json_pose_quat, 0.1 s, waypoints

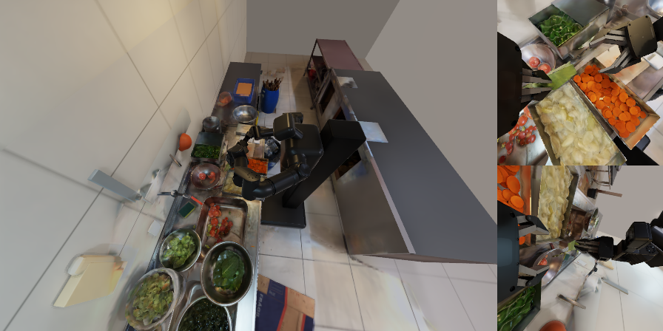R 401 -86 193, 39 90 -16, 86 -30 40, 66. L 420 58 221, 19 -18 -97, -71 66 -26, 9. Camera 239 648 1185, 4 -53 -85, -99 -10 1
{"right": {"position": [0.401, -0.086, 0.193], "rotation": [0.235, -0.537, -0.541, -0.603], "gripper": 0.066}, "left": {"position": [0.420, 0.058, 0.221], "rotation": [0.051, -0.397, 0.908, -0.121], "gripper": 0.009}}

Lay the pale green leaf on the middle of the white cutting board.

{"right": {"position": [0.406, -0.068, 0.202], "rotation": [0.137, -0.432, -0.617, -0.644], "gripper": 0.078}, "left": {"position": [0.420, 0.058, 0.220], "rotation": [0.052, -0.396, 0.909, -0.120], "gripper": 0.000}}
